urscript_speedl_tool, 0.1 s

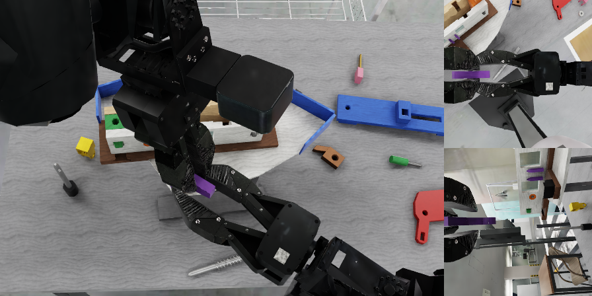R 3 551 195, -84 7 54, -54 -4 -84, 30. L 12 521 191, 23 95 -23, -56 -7 -83, 11. Camera 867, 8 91 40, 100 -8 0

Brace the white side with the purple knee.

speedl(in_tool([-0.004, -0.006, 0.002, 0.00, 0.00, 0.00]), a=5) # right
rq_move(181) # right
speedl(in_tool([0.000, 0.000, 0.000, 0.00, 0.00, 0.00]), a=5) # left
rq_move(255) # left
